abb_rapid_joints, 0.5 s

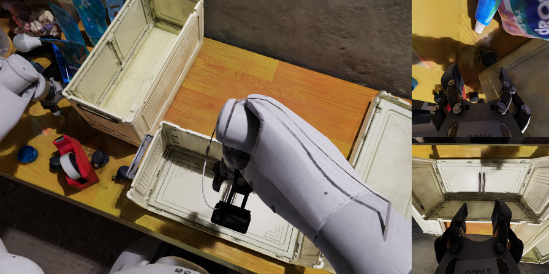R joints 53 -99 -53 -91 -83 -40 -59, 325 -8 281, -19 -3 -98, -2 100 -2, 55. L joints 52 -30 -45 -50 -14 29 -58, 452 591 74, 27 -5 -96, 82 -52 26, 83. Camera 182 6 938, 33 12 -93, 35 -94 0
T_ROB_R: MoveAbsJ [53.0,-98.6,-53.0,-91.4,-83.3,-40.4,-58.9], vmax, fine, tool0;
T_ROB_R: g_MoveTo 54.8;
T_ROB_L: MoveAbsJ [52.1,-30.2,-45.1,-49.8,-13.9,29.4,-57.5], vmax, fine, tool0;
T_ROB_L: g_MoveTo 83.1;

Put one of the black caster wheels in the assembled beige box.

T_ROB_R: g_MoveTo 56.4;
T_ROB_L: MoveAbsJ [54.2,-33.9,-53.6,-49.5,-19.9,45.5,-51.5], vmax, fine, tool0;
T_ROB_L: g_MoveTo 82.2;
